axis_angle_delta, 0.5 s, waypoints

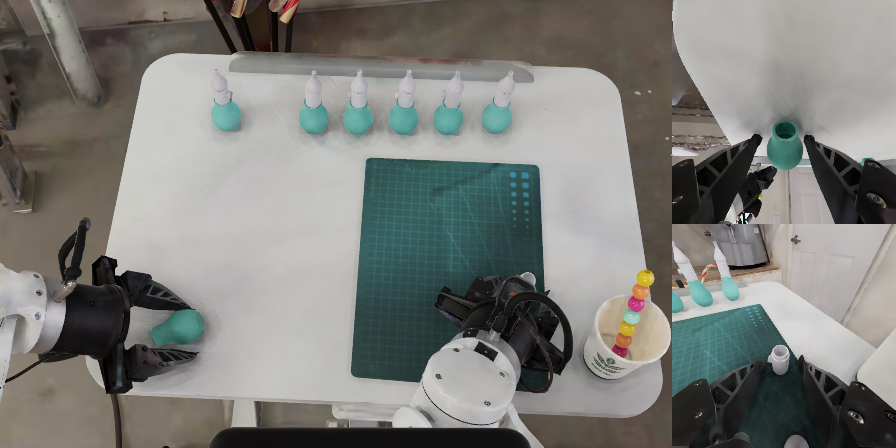R 392 -185 11, 74 -40 -55, -49 -87 -2, 41. L 332 198 23, 20 -68 -70, 96 27 2, 57. Camera 0 0 855, 49 4 -87, 3 -100 -2

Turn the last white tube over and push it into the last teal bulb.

right position: 0.1 0.0 0.1; rotation: 0.33 -0.30 0.90 0.5; gripper: 0.0
left position: 0.2 -0.1 0.0; rotation: -0.46 -0.88 0.09 0.2; gripper: 1.5
